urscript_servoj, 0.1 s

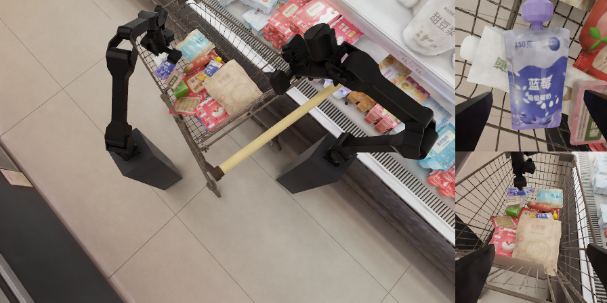R joints 1 70 75 -46 -1 0, 215 -125 481, 46 60 -65, 79 -61 0, 85. L joints 44 148 112 -54 0 20, 468 321 116, 0 1 -100, -50 -87 0, 80. Camera -225 16 1149, 24 0 -97, 3 -100 1
servoj([0.0099, 1.2195, 1.3018, -0.7943, -0.0110, 0.0008]) # right
rq_move(3) # right
servoj([0.7627, 2.5840, 1.9559, -0.9486, -0.0022, 0.3480]) # left
rq_move(19) # left

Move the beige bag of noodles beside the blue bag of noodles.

rq_move(0) # right
servoj([0.7627, 2.5585, 1.9644, -0.9808, -0.0022, 0.3480]) # left
